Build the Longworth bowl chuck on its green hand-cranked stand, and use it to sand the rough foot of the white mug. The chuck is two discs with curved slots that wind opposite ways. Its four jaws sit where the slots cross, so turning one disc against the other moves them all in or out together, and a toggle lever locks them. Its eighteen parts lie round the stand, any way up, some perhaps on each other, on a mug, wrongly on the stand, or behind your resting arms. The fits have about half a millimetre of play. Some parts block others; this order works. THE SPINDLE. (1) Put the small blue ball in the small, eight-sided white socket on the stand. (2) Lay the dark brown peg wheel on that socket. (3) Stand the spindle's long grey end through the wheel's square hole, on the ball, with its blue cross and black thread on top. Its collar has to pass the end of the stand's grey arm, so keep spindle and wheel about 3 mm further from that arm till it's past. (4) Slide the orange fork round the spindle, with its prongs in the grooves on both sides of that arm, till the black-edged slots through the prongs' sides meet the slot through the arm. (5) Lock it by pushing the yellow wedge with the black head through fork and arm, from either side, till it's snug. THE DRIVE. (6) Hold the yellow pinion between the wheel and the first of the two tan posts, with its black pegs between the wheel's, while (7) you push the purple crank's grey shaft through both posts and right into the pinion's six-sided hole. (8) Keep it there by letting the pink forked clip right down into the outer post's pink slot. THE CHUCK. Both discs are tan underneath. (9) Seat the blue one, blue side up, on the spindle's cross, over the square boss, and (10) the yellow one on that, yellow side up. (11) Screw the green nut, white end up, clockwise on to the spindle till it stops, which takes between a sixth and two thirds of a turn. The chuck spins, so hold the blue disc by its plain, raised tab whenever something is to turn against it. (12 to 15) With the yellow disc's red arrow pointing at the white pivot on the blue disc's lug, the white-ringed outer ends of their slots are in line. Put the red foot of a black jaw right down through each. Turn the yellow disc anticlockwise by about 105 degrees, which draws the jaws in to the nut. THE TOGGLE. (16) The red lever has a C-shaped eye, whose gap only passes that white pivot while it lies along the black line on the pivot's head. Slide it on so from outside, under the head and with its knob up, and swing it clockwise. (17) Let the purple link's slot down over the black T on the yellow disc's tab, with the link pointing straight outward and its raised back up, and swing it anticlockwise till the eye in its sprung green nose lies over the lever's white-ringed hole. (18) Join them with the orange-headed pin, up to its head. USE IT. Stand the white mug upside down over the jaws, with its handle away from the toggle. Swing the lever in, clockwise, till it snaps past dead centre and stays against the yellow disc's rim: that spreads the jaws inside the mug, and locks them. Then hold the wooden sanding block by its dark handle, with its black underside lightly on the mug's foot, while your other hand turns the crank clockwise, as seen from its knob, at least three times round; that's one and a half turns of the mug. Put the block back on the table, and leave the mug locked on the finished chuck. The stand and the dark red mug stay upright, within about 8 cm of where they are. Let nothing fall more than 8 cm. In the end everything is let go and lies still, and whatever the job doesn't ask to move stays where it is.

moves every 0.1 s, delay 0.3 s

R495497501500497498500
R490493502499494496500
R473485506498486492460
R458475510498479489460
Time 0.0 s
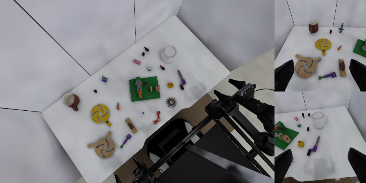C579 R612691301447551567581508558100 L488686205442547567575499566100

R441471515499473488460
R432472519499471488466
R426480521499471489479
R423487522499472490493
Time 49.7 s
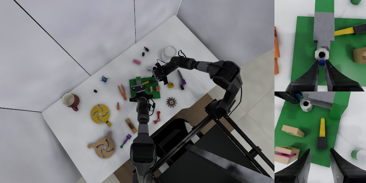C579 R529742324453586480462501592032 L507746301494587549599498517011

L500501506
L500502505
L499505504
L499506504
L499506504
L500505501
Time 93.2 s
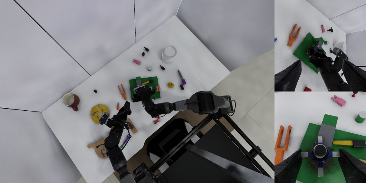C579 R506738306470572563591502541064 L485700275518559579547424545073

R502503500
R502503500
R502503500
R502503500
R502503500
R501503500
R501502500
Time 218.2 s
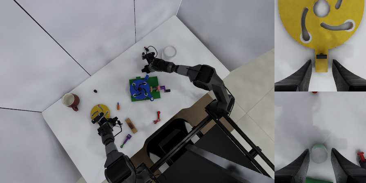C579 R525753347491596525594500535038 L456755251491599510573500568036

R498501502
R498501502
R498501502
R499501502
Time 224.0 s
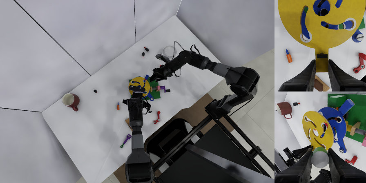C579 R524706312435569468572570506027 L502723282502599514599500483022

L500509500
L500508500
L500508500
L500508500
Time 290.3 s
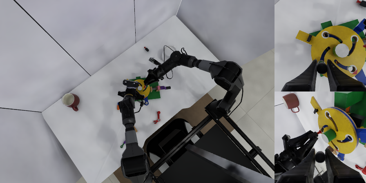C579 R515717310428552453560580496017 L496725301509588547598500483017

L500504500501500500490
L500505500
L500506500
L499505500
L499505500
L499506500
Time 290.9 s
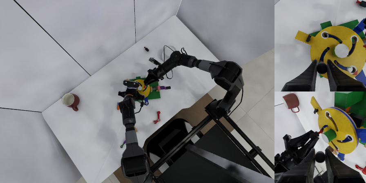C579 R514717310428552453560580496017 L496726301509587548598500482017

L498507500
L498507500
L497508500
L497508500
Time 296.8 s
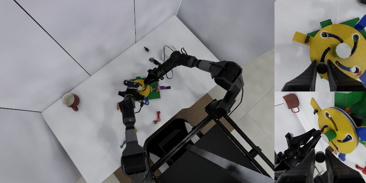C579 R514717310428552453560580496017 L496728301509588548598501481017

L498510499
L498510499
L498510498
L498510498
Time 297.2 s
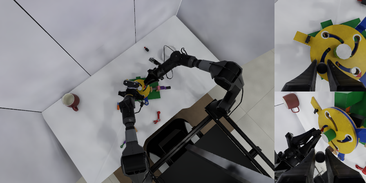C579 R514717310428552453560580496017 L496728301509587548598501481017

L499509498
L500508498
L501508497497499499490
L500504498
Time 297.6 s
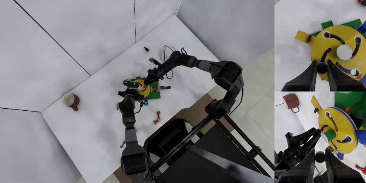C579 R514717310428552453560580496017 L495728302508587549598501482017

hold
hold
hold
L500499500499500500516
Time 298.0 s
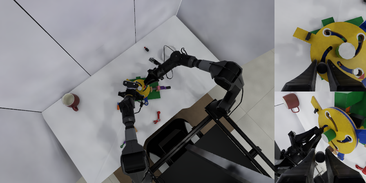C579 R514717310428552453560580496017 L495730301509588548598500482017

L500499500500501500516
L500499500500501500512
L500497502
L500497502
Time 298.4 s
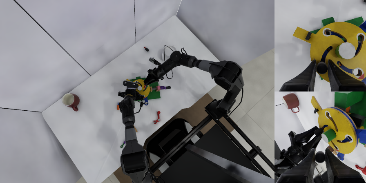C579 R514717310428552453560580496017 L495731300509588546598499483031

L500497502
L500497502
L500498501
L500498501
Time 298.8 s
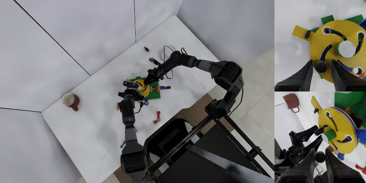C579 R514717310428552453560580496017 L495731301509588546598500482032

hold
hold
R499499499504498500490 L500496498
R498498498508495501490 L500492496
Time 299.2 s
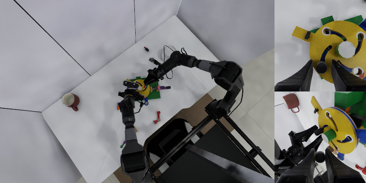C579 R514717310428552453560580496017 L495731301509588547598499482032

R496495497517489502490 L499485491
R494494496525484503490 L499478487
R492492496532480504490 L498481485498498498500
R491491498536479504490 L498487484497496495500
R490492502537479504490 L498497485495492490500
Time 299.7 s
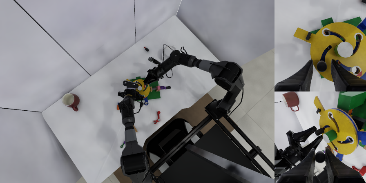C579 R514715310431556454558580512017 L495727300509587548598500482032

R490494505538479504490 L500502486495490486500
R488499507538479503490 L502504487494486479500
R487503509538480502490 L503504487494483474500
R485510511538479501490 L504501490494480469500
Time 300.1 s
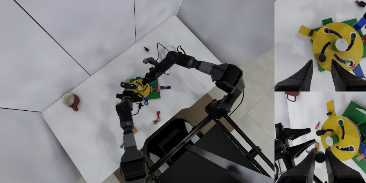C579 R511712310439569461546571554017 L494723296513588546599491488032

R483516513537479500490 L505500492494479466500
R482522513535479498490 L504496495495480464500
R482526512533480497490 L503493498497480463500
R483523509528482498490 L500487501499481464500
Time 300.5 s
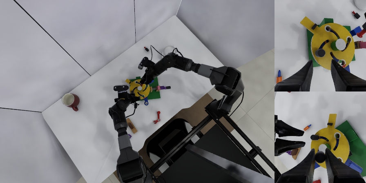C579 R507712313445580478528543586017 L493722294529583547592462509032

R483519508524484499490 L498484503501482465500
R486517506518488499490 L498486503501486472500
R487518504514491500490 L499490502501490479500
R490518502509495500490 L501497500499495487500
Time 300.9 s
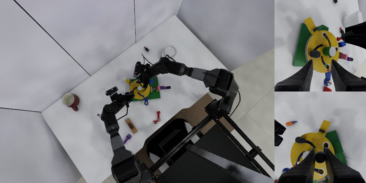C579 R503718316451587492509514599017 L492717296546568557567431528032

R492517501506497501490 L504501498499499493500
R495513500503498501490 L504504497498500496500
R497510499 L504504497498501497500
R498509499 L504505497498501498500
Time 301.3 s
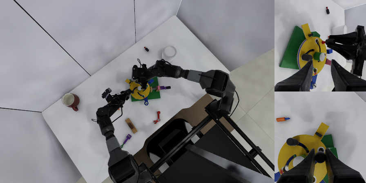C579 R500722317451587498503504600017 L490713297551559563552421532032

R498509499 L504505497498501498500
R498509499 L503504497
R498509499 L502503497
R499508498 L502502498
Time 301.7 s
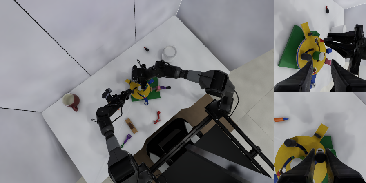C579 R500722317450587499502502600017 L490714297552558563551420532032

R499505498
R499502499
hold
hold
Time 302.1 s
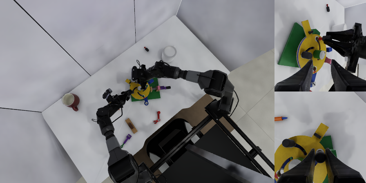C579 R499724317451587499501502600017 L491714296552559562551420533032

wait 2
R500500500
R500501500501500499490
R500502500
R500503500
R500503500
R500503500
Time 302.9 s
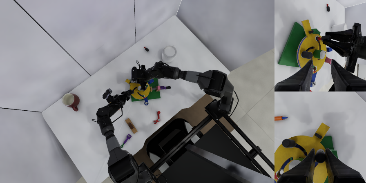C579 R499725317451587499500501600017 L491714296552559562550420533032

R499503500
R500504500
R501505500
R501504501
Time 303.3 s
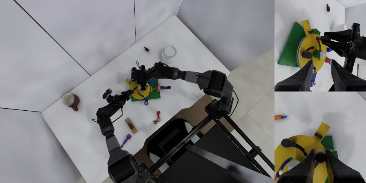C579 R499726317451587499500501600017 L491714296552559562550420533032

R501503500
R501502500
R501502500
R501502500
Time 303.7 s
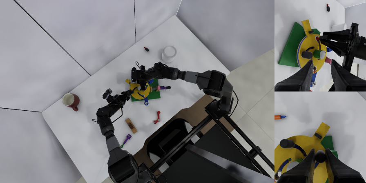C579 R499727317451587500500501600017 L491714296552559562550420533032

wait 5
R501501500
R500502501500501500490
R500502501
R500502501
R500502500
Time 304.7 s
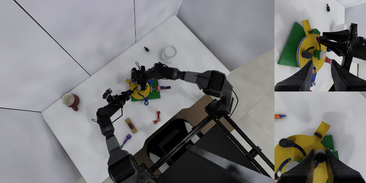C579 R499727317452588500501501600017 L491714296552559562550420533032

R500503500
R500503500
R500504500
R500504500
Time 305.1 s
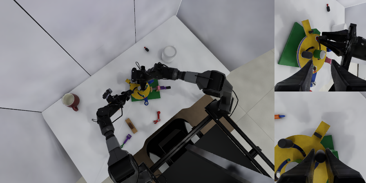C579 R499728317451587500501501600017 L491714296552559562550420533032

R500504500
R500504500
R500504500
R500504500
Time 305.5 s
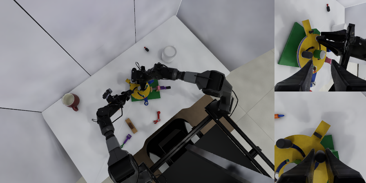C579 R499729317451587500502501600017 L491714296552559562550420533032

R500503500
hold
hold
hold
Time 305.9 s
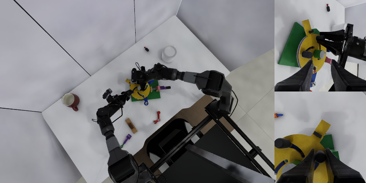C579 R499730317451587500502501600017 L491714296552559562550420533032

R501501500500500499516
R501501500500500499516
R501501500500500499511
hold
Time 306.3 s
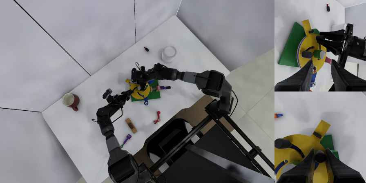C579 R499730317451587500502501600020 L491714296552559562550420533032

hold
hold
hold
hold
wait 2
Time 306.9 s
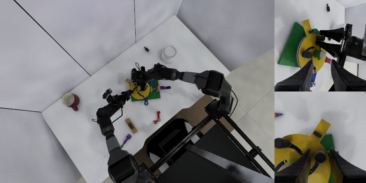C579 R499731317452588500502501600031 L491714296552559562550420533032

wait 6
R501495500
R503492500
R508485501
R512477503
R513477509501503501500
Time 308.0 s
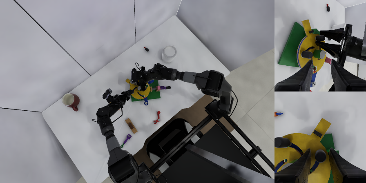C579 R500730317453588500502501600031 L491714296552559562550420533032

R513481515501506501500
R512488529502512501500
R510491539502516502500
R511491554503521504500
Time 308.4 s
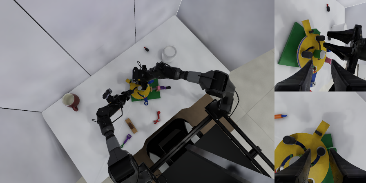C579 R501723318451587502503500600031 L491714296552559562550420533032

R510487566505525506500
R512490576506528508500
R515495580505530508500
R519513576504529506500
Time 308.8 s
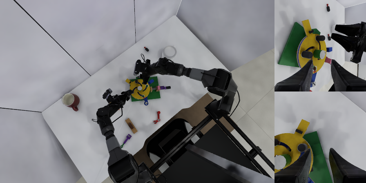C579 R505721332451586514523498597031 L491714296552559562550420533032

R522527572502528504500
R525541564500525502500
R528548558499523501500
R527548549499520501500
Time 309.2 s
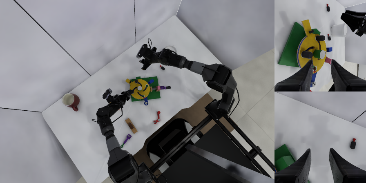C579 R511722356454582534553495585031 L491714296552559562550420533032

R526546541499517501500
R520535529499512501500
R515525519499508501500
R509515509500504501500
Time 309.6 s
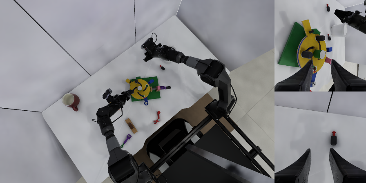C579 R520737372464583543572496569032 L491714296552559562550420533032

R505509504
R503506502
R503506502
R503506501
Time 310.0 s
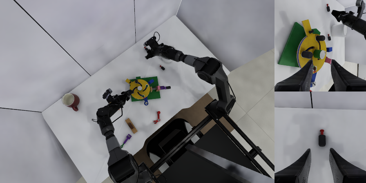C579 R523742376466583545576496564032 L491714296552559562550420533032

R503505501
R502504501
R501502501
hold
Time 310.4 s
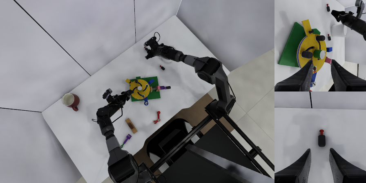C579 R523744376466583545576497564032 L491714296552559562550420533032

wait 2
R498505504
R496510507
R493513510
R492511511
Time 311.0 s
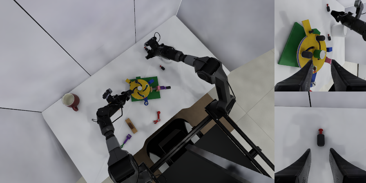C579 R524744376466583545577497564032 L491714296552559562550420533032

R492507510
R492504509
R493503507
R493501506
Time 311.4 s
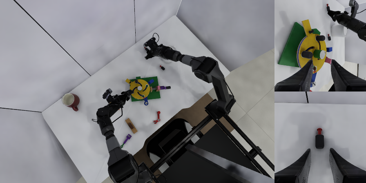C579 R523750379467583544577496564032 L491714296552559562550420533032

R494502505
R493502506
R493502506
R494499504
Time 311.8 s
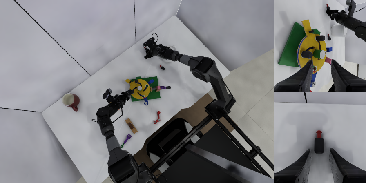C579 R522753380467583545577496564032 L491714296552559562550420533032

R496497502
R497496502
R496496502
R496496501
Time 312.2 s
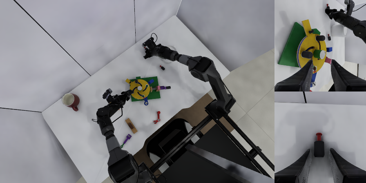C579 R521754381467583545577496564032 L491714296552559562550420533032

R496496501
R497496501
R498497501
hold
hold
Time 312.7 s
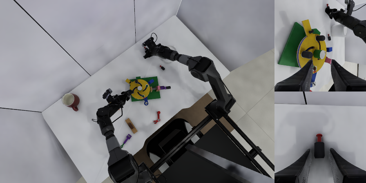C579 R520754382466583545577496564032 L491714296552559562550420533032

hold
R500500500500501500477
R500500500500501500477
R500500500500501500489
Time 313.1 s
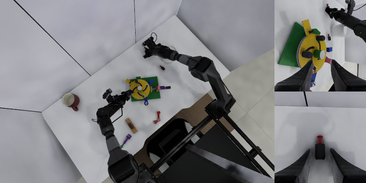C579 R520753382466583545577496564032 L491714296552559562550420533032

R501500499500500500493
R500500499500500499492
R500501499500500499492
hold
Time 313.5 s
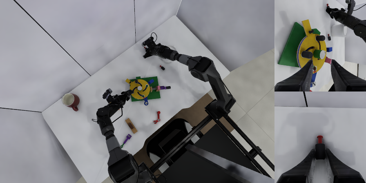C579 R520753382466583545577497564017 L491714296552559562550420533032

hold
hold
hold
R500496500 L506502502501501502500
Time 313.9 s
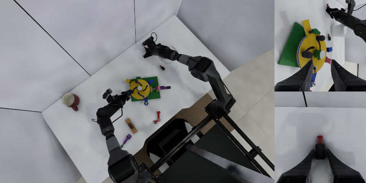C579 R520753382466583545577497564017 L491714296552559562550420533032

R500492500 L513503503502501505500
R500484500 L532508504505504513500
R499476499499501502490 L546510504508506520500
R498471496498503504490 L554510498510508526500
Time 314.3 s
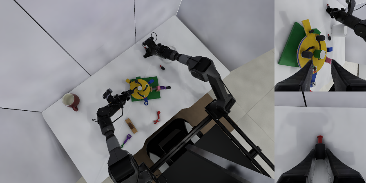C579 R521753382467583545577496563017 L492716296552560561552421533032

R496470493496505506490 L553511493511509529500
R495473487493508509490 L537508491509507524500
R495476481489511511490 L523505492506505518500
R494475473485515514490 L510500496504502510500
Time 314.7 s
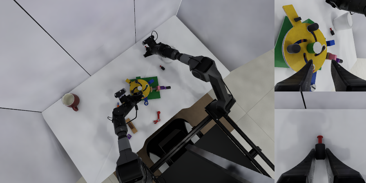C579 R521748382468584544579498561017 L510721295542566562573434521032

R494475467482518516490 L501497500503500505500
R494473462478520517490 L500496501
R493471459476521518490 L499496501
R493471454474522518490 L499496501
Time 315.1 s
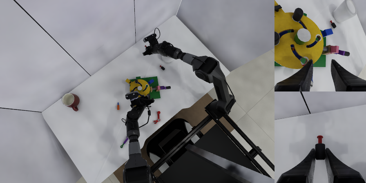C579 R520740376463584539586515548017 L516723293535570563583446514032

R493471451472523518490 L500496501
R494475449470523517490 L500497500
R495477448469522515490 L500498500
R496481447468522513490
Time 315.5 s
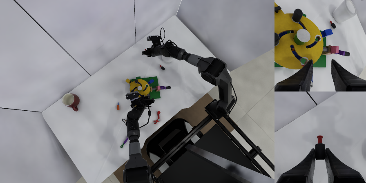C579 R518732363456586527590541518017 L516722293535569563583446514032

R497484446467521512490
R498488445466521510490
R499490445465521509490
R499493446465521507490
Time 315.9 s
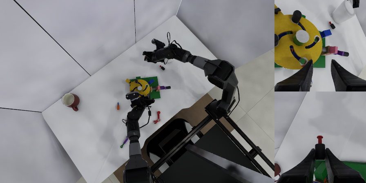C579 R517726347448585511582553479017 L516722293535569564583446513032

R500494447465520506490
R501495449465520504490
R502495451465519503490
R502494456468518502490
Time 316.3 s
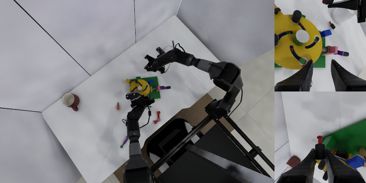C579 R517724331443582494569544442017 L516722293535569564583446513032

R502493459470517501490
R501493466474514501490
R501493471477512500490
R501498477483509500490
